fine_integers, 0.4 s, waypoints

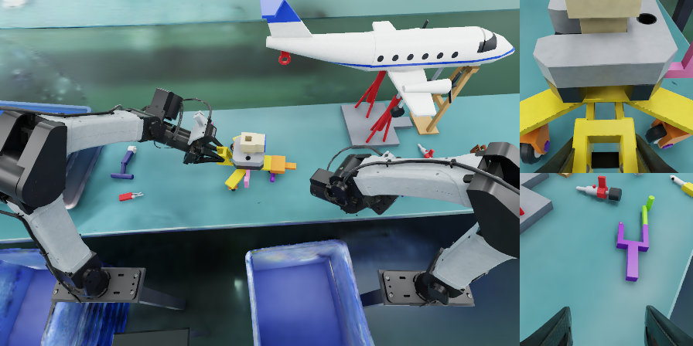R 236 -321 87, 47 -71 -53, -80 -59 8, 48. L 330 115 89, -7 -86 -50, -100 8 0, 32. Camera -85 -3 714, 49 1 -87, 1 -100 -1
23577,-32135,8734,21545,-10221,11260,4812,33014,11456,8944,15150,-16346,8670,3197

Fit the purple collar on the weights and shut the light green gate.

22869,-36423,5433,20704,-11480,11236,4839,33015,11457,8944,15125,-16361,8675,1996
